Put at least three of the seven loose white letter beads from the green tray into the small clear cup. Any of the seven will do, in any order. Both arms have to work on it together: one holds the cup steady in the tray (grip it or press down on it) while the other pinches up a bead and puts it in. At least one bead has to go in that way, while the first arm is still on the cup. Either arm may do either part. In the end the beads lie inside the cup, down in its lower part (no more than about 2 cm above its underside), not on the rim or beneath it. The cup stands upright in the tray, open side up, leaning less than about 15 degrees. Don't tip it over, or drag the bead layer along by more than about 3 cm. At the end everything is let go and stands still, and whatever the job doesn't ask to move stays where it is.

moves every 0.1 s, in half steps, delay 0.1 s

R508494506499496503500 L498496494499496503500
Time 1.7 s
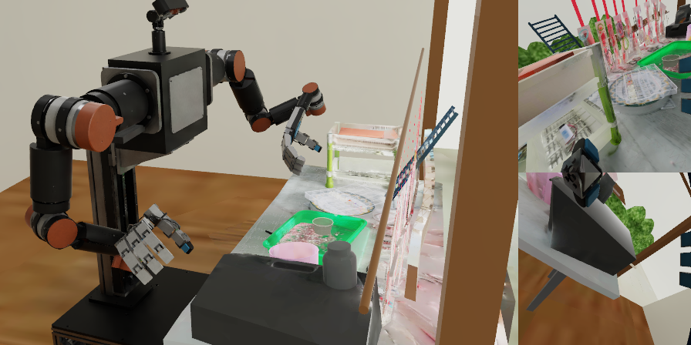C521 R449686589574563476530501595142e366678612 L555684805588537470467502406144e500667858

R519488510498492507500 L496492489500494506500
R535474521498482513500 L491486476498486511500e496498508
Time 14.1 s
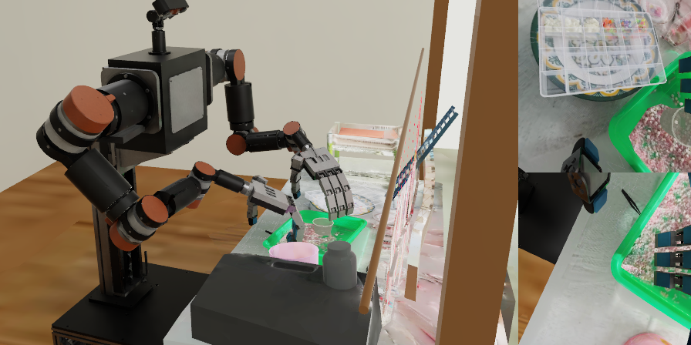C521 R507706677465594504418468547096e429664608 L547704729496597524582517445145e481677810

R533460527494490489500
R547468536488482483500e545462512
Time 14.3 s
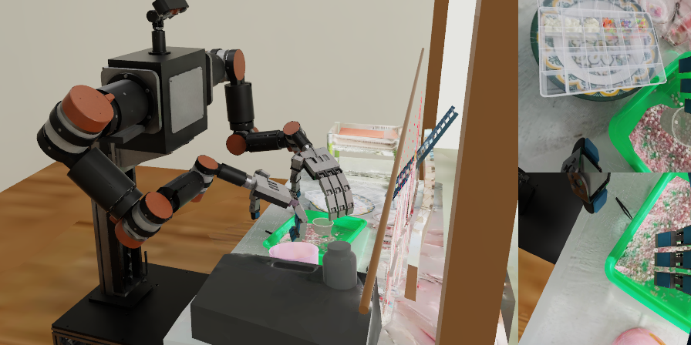C521 R509701679467594502417470546096e432662609 L547704729496597524582517445145e481677810

R554484538484478480500e545460512
R560494538481474477500
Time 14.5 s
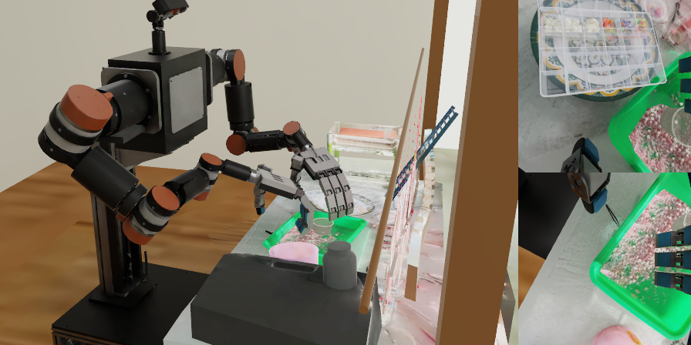C521 R516698684476597493410480539097e438657611 L547704729496597524582517445145e481677810

R554504532482474479500
R551508529484476478500
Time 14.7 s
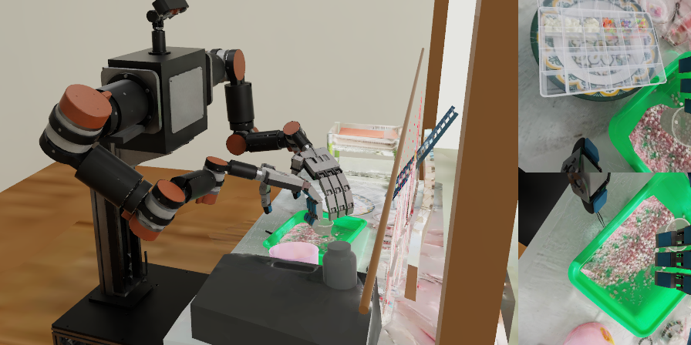C521 R521699687483598486406488533097e440655613 L547704729496597524582517445145e481677810

R535510520488486485505
R519512512494494494505
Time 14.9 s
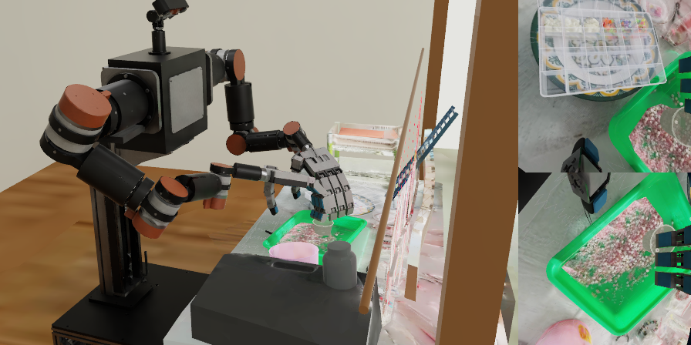C521 R526700690492597479403498525099e442654615 L547704729496597524582517445145e481677810

R509506507
hold
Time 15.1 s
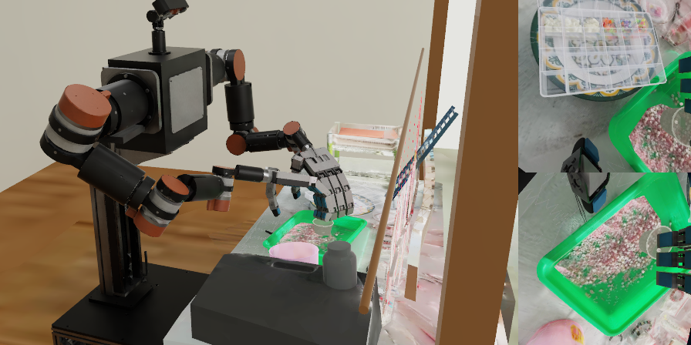C521 R527701691493597478403499524101e442653616 L547704729496597524582517445145e481677810

hold
hold
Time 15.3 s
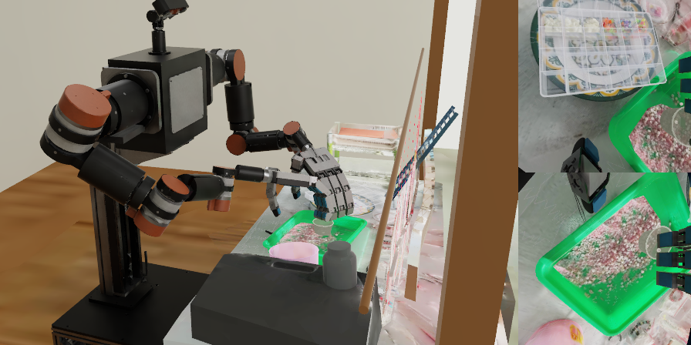C521 R527701691493597478403499524101e442653616 L547704729496597524582517445145e481677810

R502510499500500500506
R502520499500500500506
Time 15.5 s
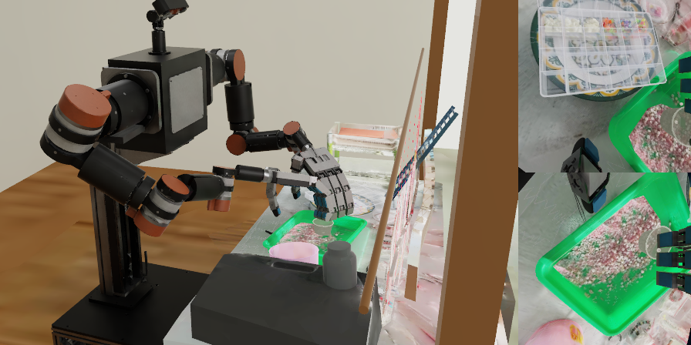C521 R528701691493597478403499524102e442653617 L547704729496597524582517445145e481677810

R497524499500500500508
R495526498500500500506
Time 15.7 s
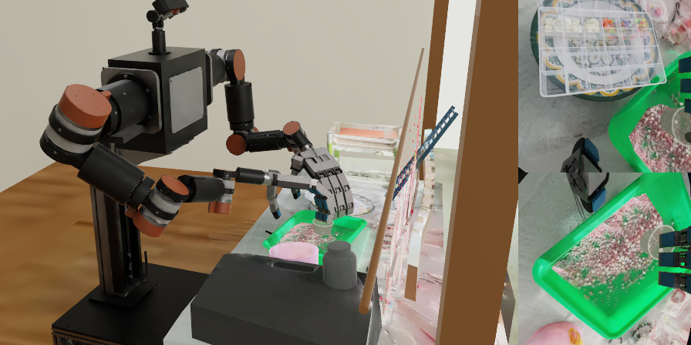C521 R528703691494597478403499524106e441654617 L547704729496597524582517445145e481677810

R485518493500500500515
R476510487498500501514
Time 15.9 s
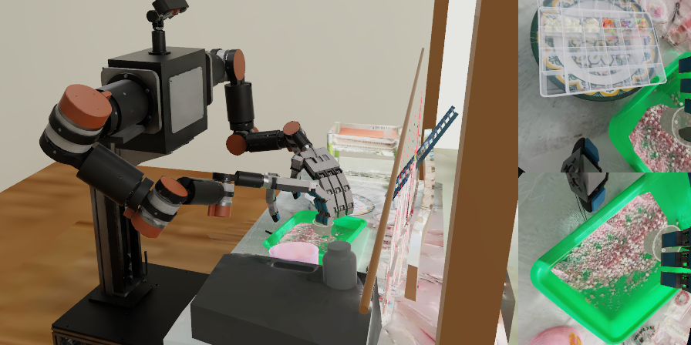C521 R526706691494597478403499524116e440655616 L547704729496597524582517445145e481677810

R476508487500500500517
R476508487500500500512
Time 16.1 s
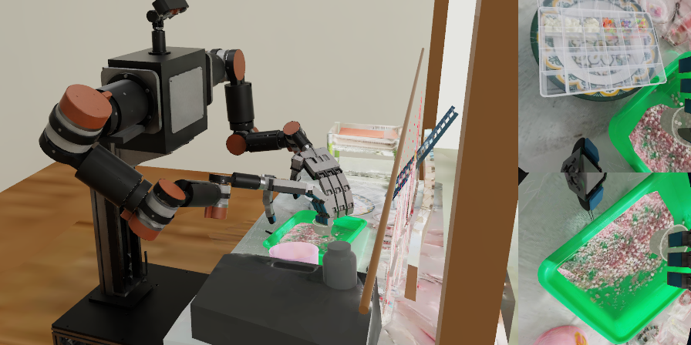C521 R524707689494597478403499524128e439657614 L547704729496597524582517445145e481677810

R487506492500500500506e499500485
Re506494494
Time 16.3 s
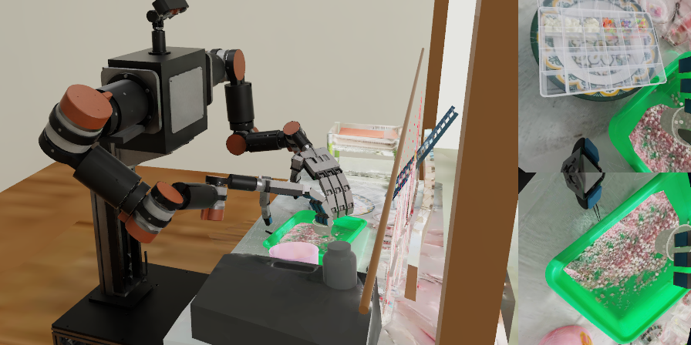C521 R522707689494597478403499524132e438657613 L547704729496597524582517445145e481677810

hold
hold
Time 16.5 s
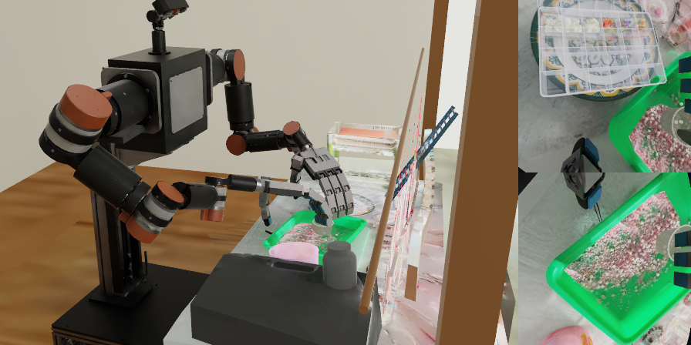C521 R522707688494597478403499524132e439657612 L547704729496597524582517445145e481677810

hold
R496484495
R493468492501500504500
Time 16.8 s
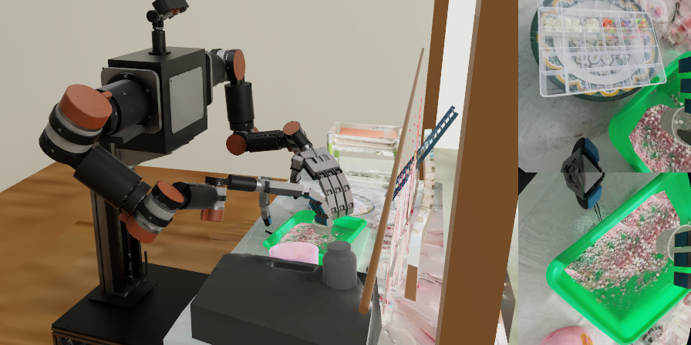C521 R521706688494597477403499523132e439656611 L547704729496597524582517445145e481677810

R471462472508504510500
R451460452512508515500
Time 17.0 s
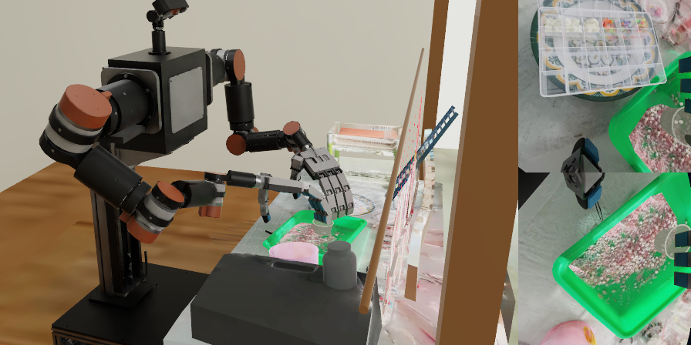C521 R520703686491597479403497524133e439656609 L547704729496597524582517445145e481677810

R447478440514510522494
R447490436516512526494
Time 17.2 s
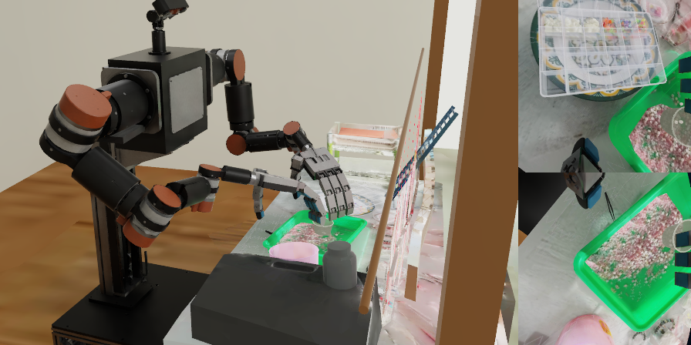C521 R514699681484597484404489527131e437656602 L547704729496597524582517445145e481677810

R457506439514512522496
R463518445514510521500
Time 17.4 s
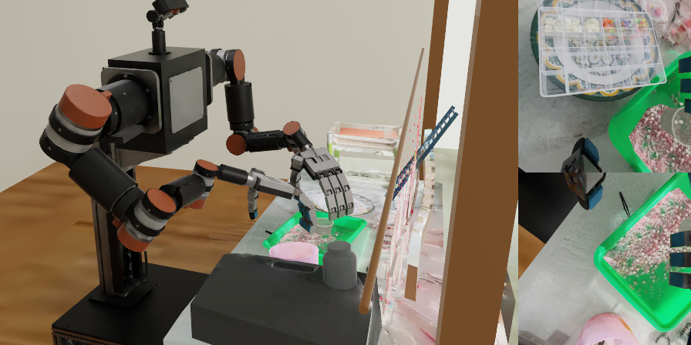C521 R509699674474596490407478530125e435656596 L547704729496597524582517445145e481677810

R475526464509506514500
R487526481505504507500
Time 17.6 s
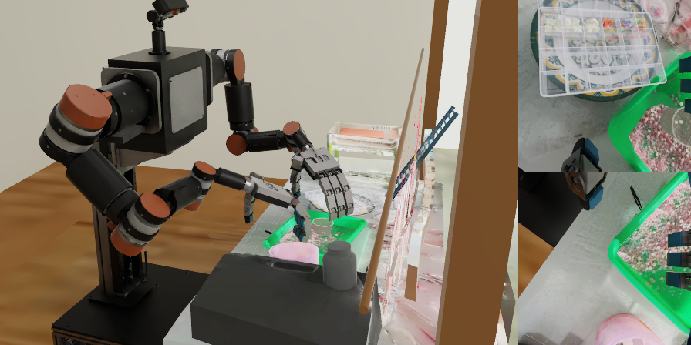C521 R505701669467594496410470532121e432657591 L547704729496597524582517445145e481677810

R493520492
R499512496
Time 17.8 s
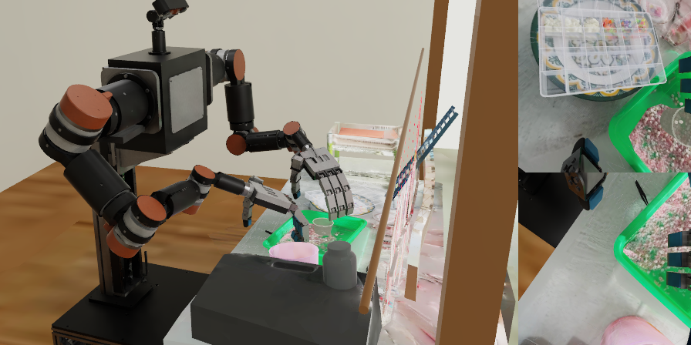C521 R504704668465594497411468532121e430658590 L547704729496597524582517445145e481677810

R500508500
R500506500
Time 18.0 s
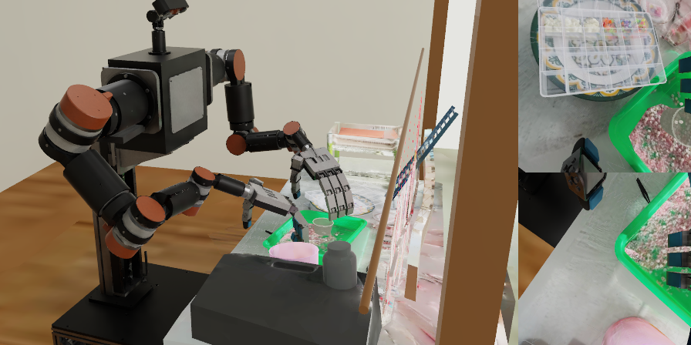C521 R504705667465594497411468533121e430658590 L547704729496597524582517445145e481677810

hold
hold
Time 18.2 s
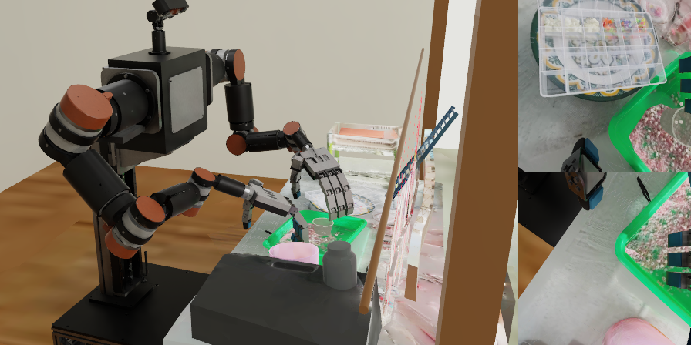C521 R504705667465594497411468533121e430658590 L547704729496597524582517445145e481677810

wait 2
R499506498
R499510498
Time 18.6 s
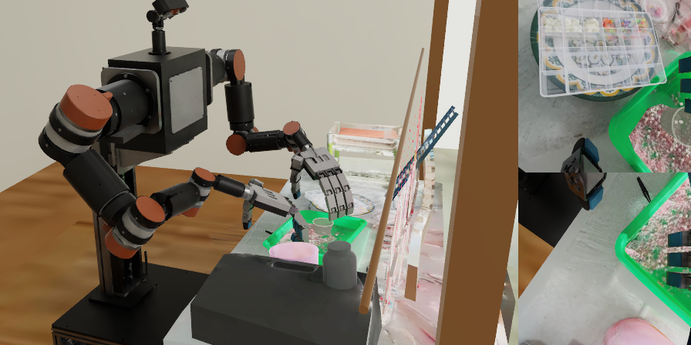C521 R504706667465594498411468533121e429658590 L547704729496597524582517445145e481677810

R499510498
R500510500
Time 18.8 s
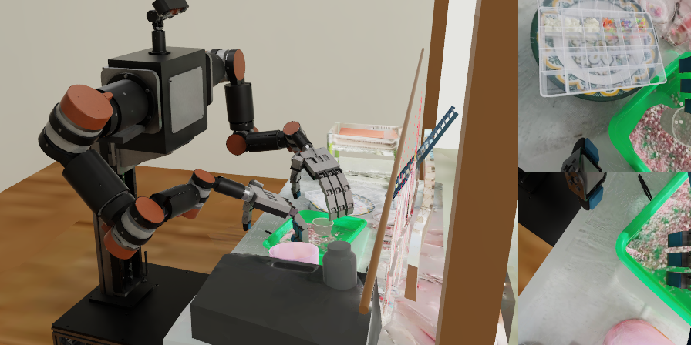C521 R504707667465594498411468533121e429659590 L547704729496597524582517445145e481677810

R500508500
R498506501
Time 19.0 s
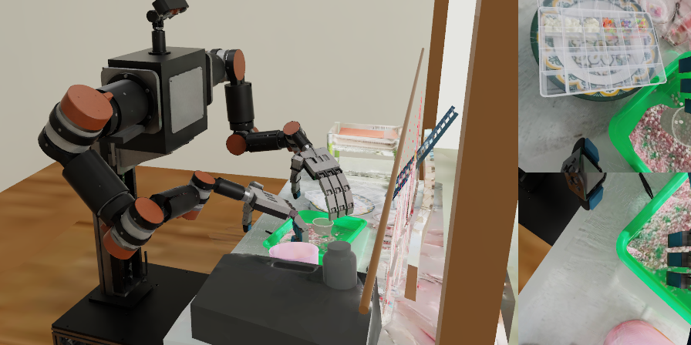C521 R504708667465594497411468533121e429659590 L547704729496597524582517445145e481677810

R500504500
hold
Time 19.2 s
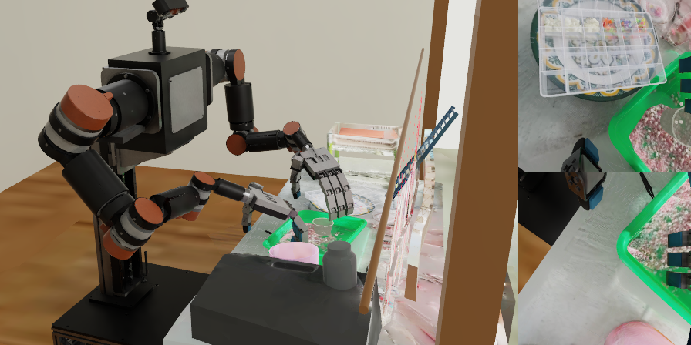C521 R504708667465594497411468533121e428659590 L547704729496597524582517445145e481677810

hold
hold
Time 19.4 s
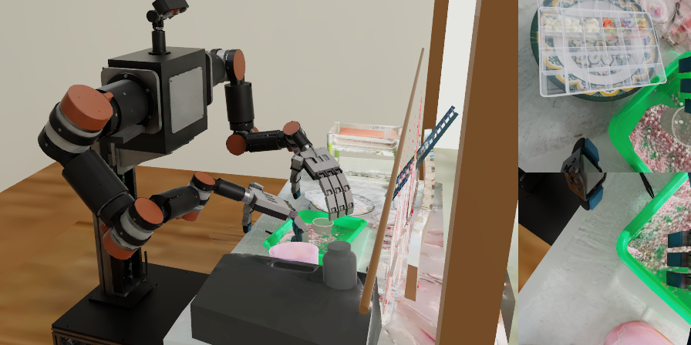C521 R504708667465594497411468533121e429659590 L547704729496597524582517445145e481677810

R507500502500500500493
R515498505500500500493
R515496505500500500495
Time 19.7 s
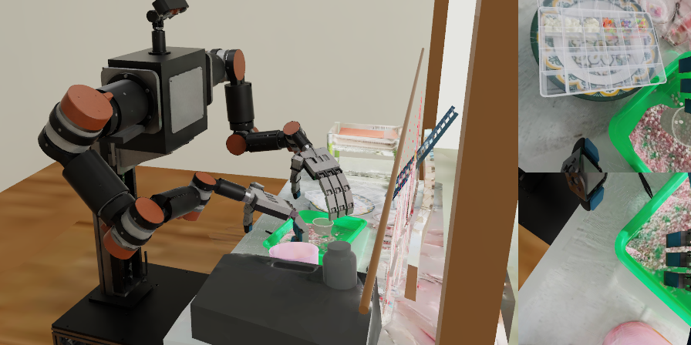C521 R505708667465594498411468533115e429659591 L547704729496597524582517445145e481677810

R514494504
R519490506500500500491
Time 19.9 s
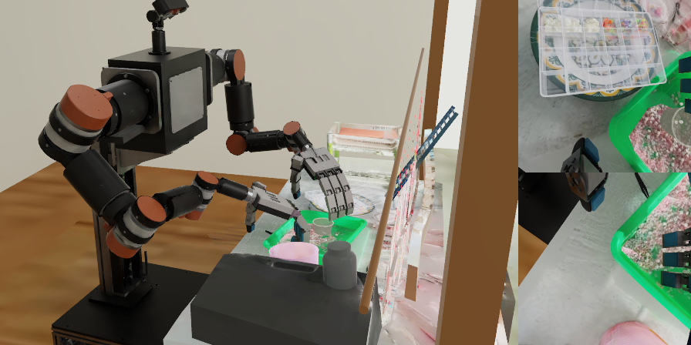C521 R507708668465594498411468533109e430658591 L547704729496597524582517445145e481677810

R524486506500500500492
R519470512
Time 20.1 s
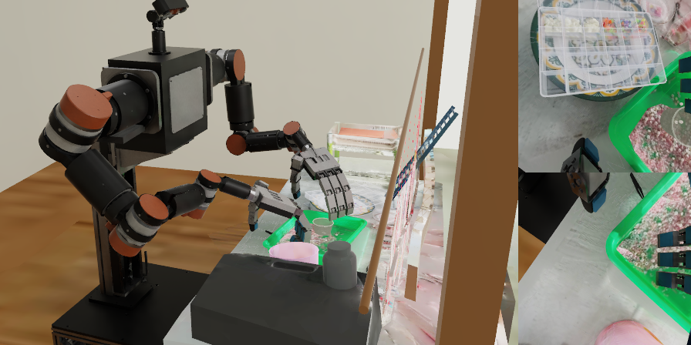C521 R509706669465594498411468533096e433657592 L547704729496597524582517445145e481677810

R517456517499500498500
R531460538494496489500
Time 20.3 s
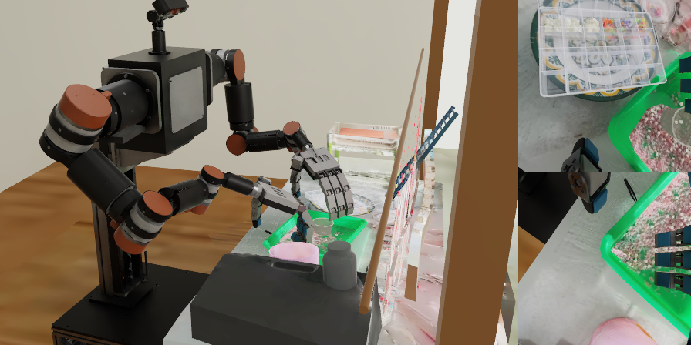C521 R511703670465594497411468533096e435655594 L547704729496597524582517445145e481677810

R543468555490492483500
R546484564486488479500
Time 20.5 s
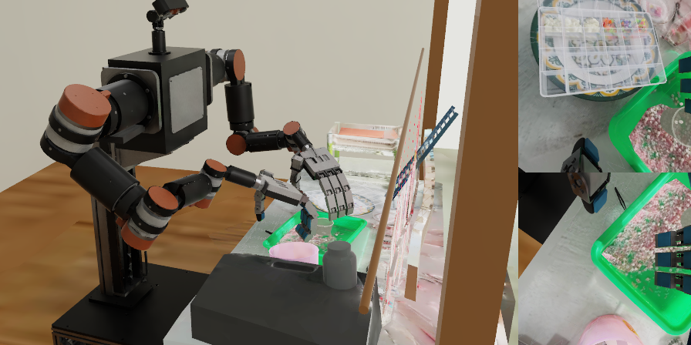C521 R515699674470595494409473532097e438654598 L547704729496597524582517445145e481677810

R549496565485488476500
R544506559485490476500e506508566
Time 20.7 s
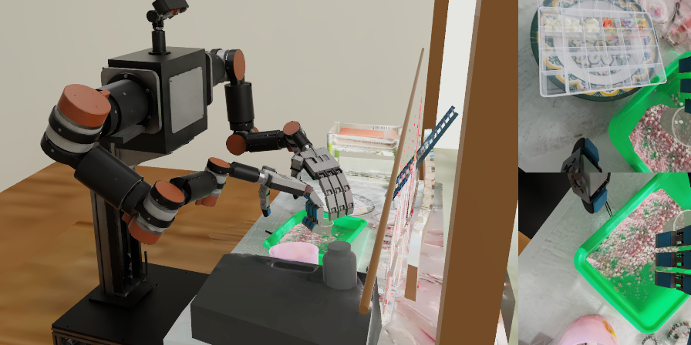C521 R521698683481597486405486528098e441653606 L547704729496597524582517445145e481677810

R538512552486490479500e501508563
R526512537491492486505
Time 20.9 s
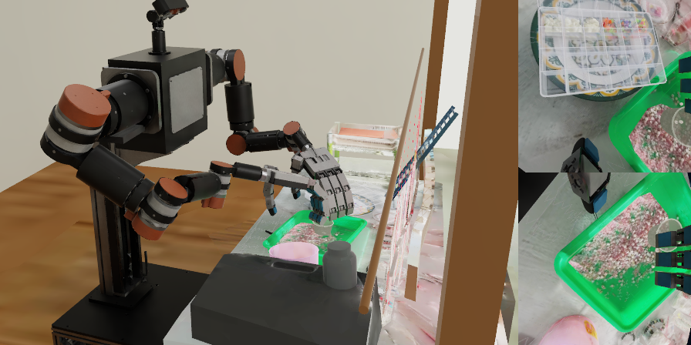C521 R526699689490598480403495525098e442653612 L547704729496597524582517445145e481677810

R517512524495496491505
R508508512
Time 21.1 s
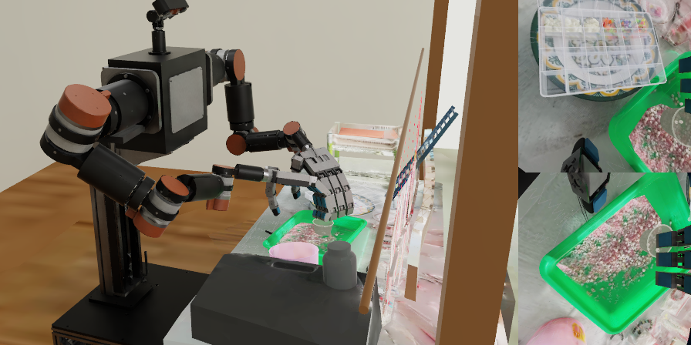C521 R527700691493597479403498524100e442653615 L547704729496597524582517445145e481677810

R501502502
hold
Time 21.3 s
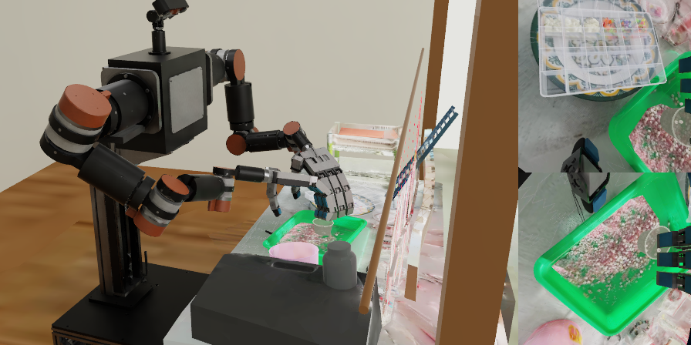C521 R528701692494597478403500523101e442653617 L547704729496597524582517445145e481677810

hold
hold
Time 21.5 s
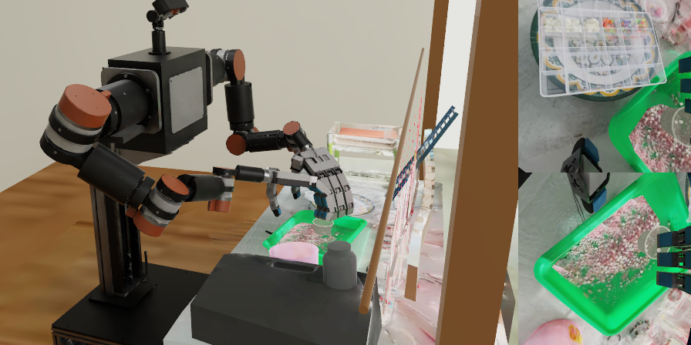C521 R528701692494597478403500524101e442653617 L547704729496597524582517445145e481677810

hold
R500510500500500500506
R498520501500500500506
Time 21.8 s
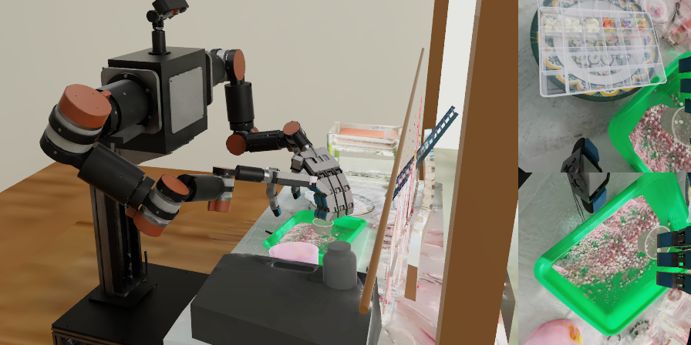C521 R528701691494597478403500524102e442654617 L547704729496597524582517445145e481677810

R495526498498500501508
R492526496498500501506
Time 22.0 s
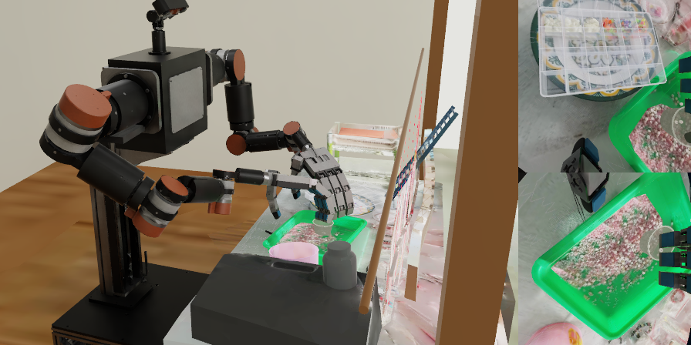C521 R527704691494597478403499524108e441655617 L547704729496597524582517445145e481677810

R484516491500500500515
R476510487500500500513
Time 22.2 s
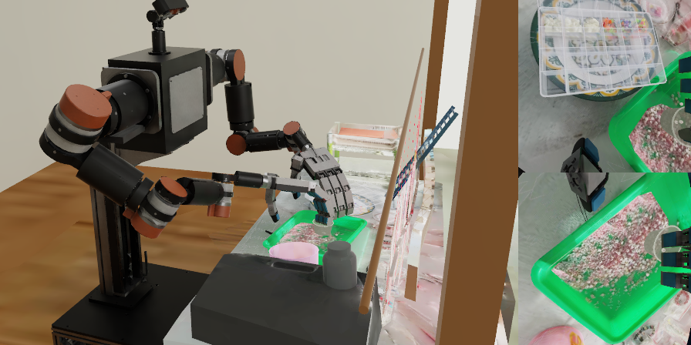C521 R526706691494597477403500524113e440655617 L547704729496597524582517445145e481677810

R476508487501500502517
R476508487501500502513e496502476
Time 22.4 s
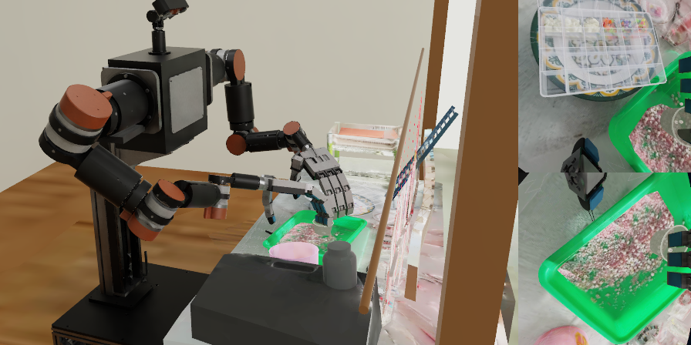C521 R523707689494597478403499523127e439657614 L547704729496597524582517445145e481677810

R487506492500500500506
hold
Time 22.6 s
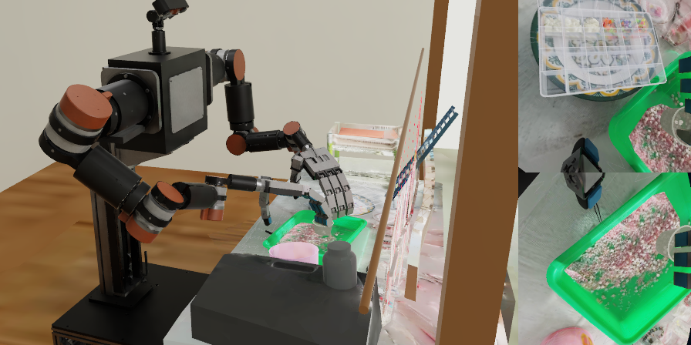C521 R521708688493597478403499523132e438657613 L547704729496597524582517445145e481677810

hold
hold
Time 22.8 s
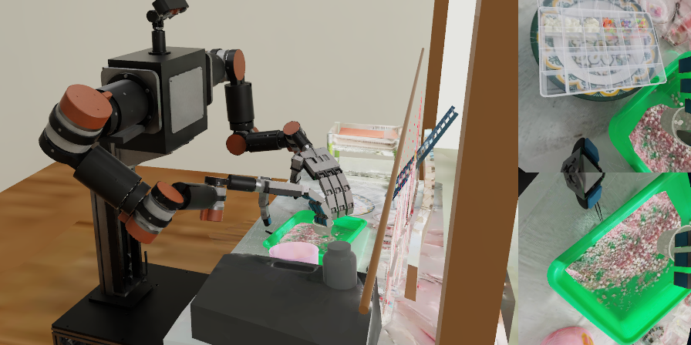C521 R521708688494597478403499523132e438657612 L547704729496597524582517445145e481677810

hold
R500488500 L498494501
R500476500 L498488501
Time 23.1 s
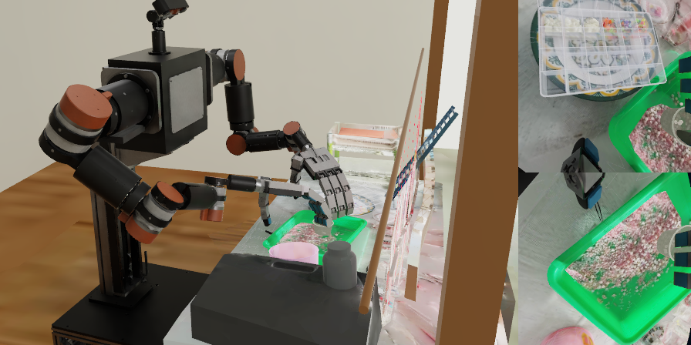C521 R521707688494597477403499523132e439657612 L547703729496597524582517445145e481677810

R501456491 L501478502
R500442483 L499468504
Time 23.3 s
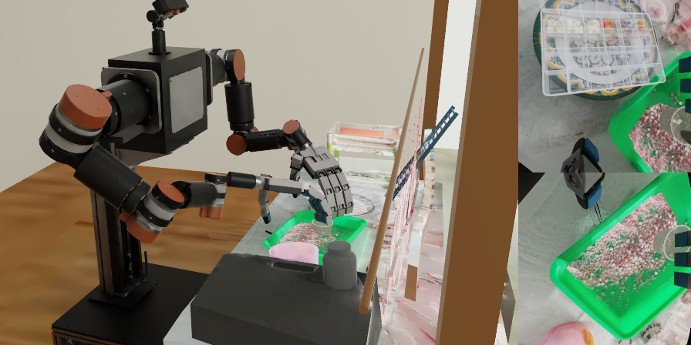C521 R521702687494597477403499523133e440655610 L546701729496597524582517445145e482677810

R499448460 L498464511
R497460437 L496464518
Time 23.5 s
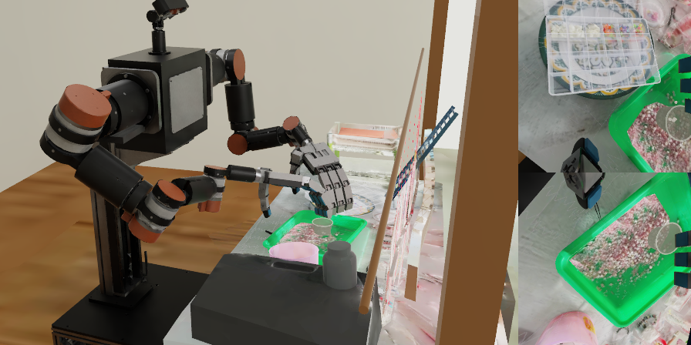C521 R521696684494597477403499523133e440654606 L546697730496597524582517445145e483677810

R494470430500500500506 L494474524
R493476432500500500506 L492482526
